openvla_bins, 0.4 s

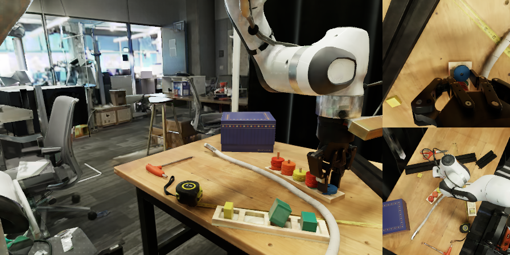R 325 136 590, 3 97 24, -90 13 -41, 36. Camera 316, -4 -97 -24

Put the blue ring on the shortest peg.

128 129 128 128 128 128 1
